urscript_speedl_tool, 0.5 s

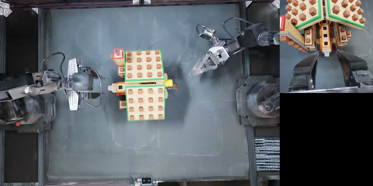R 187 725 119, -84 2 -54, 2 -100 -6, 45. L -131 673 69, 72 69 2, 4 0 -100, 42. Camera 856, -1 100 7, 100 1 0

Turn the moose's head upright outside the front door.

halt
